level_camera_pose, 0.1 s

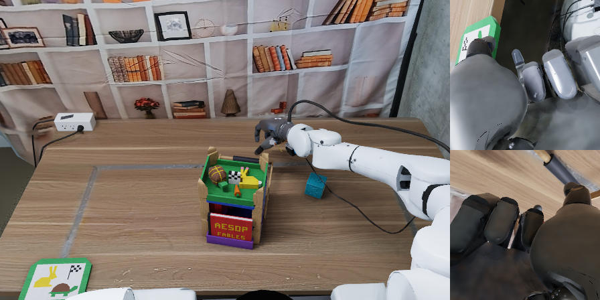R 101 844 920, -22 97 13, -11 10 -99, 44, tips -64 -137 233, -62 -192 232, -28 -136 138, -7 -141 132, 7 -152 120. L -442 958 408, 76 8 64, -2 99 -11, 31, tips -65 147 221, -65 187 220, -32 148 126, -15 158 120, 5 162 111. Camera 963, -1 68 73, 100 1 0
R525711480478597513489510401044t500500500i500500500m500500500r500500500l500500500 L390739352576508564498599489031t500500500i500500500m500500500r500500500l500500500

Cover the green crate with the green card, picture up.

R525714480477596513486509401046 L390740352576508564498599489033i500499500
